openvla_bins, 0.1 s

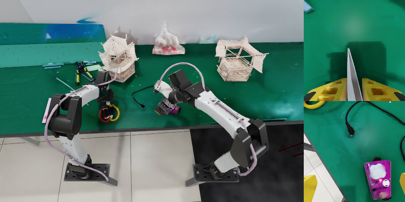R 54 -1 870, -49 16 86, 50 -76 42, 93. L -262 -23 1055, -5 12 99, 99 -10 6, 15. Camera 929, 0 -48 -88

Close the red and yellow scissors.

128 128 128 128 128 128 255 128 128 128 128 128 128 21
